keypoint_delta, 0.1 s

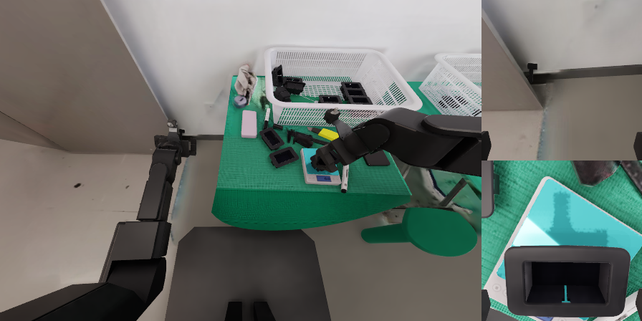R 267 388 233, -10 98 19, 88 0 47, 99. L -250 509 388, -10 54 84, 99 17 1, 99. Base. Camera 460, 0 87 50, 100 0 0

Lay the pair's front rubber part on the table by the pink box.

R500500501494499500502499504 L500500500496499500504501500
